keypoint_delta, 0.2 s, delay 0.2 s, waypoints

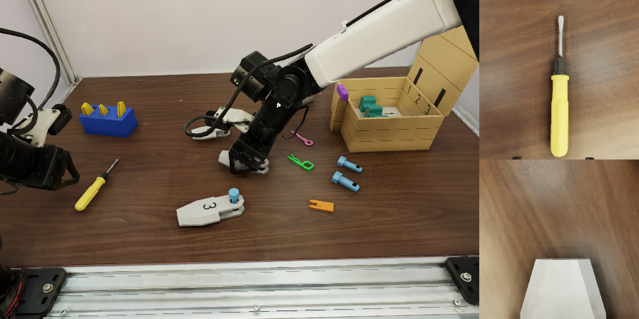R -9 433 494, -44 88 16, 36 1 93, 70. L -327 368 384, 12 86 50, 97 -1 -23, 36. Camera 454, -2 66 75, 100 3 0

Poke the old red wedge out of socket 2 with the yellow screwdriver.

R500502500501503498506502506 L500499500496502500505502498
